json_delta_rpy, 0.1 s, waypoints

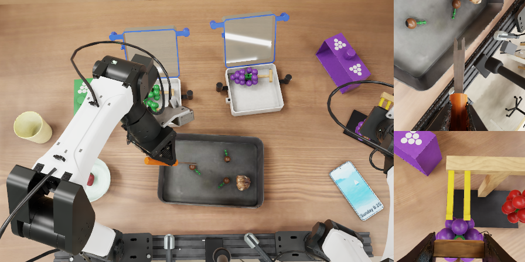R 276 -395 166, 52 -31 -80, -50 -86 0, 36. L 191 98 188, -43 -41 -80, -52 -62 59, 15. Camera 28 34 902, 30 0 -95, -2 -100 -1

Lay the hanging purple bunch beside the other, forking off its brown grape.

{"right": {"position": {"x": -1.5, "y": 2.3, "z": -3.2}, "rotation": {"roll": 0.7, "pitch": 0.8, "yaw": -0.5}, "grip": 0.35}, "left": {"position": {"x": 0.5, "y": 0.3, "z": 0.0}, "rotation": {"roll": -0.2, "pitch": 0.0, "yaw": -0.1}, "grip": 0.00}}
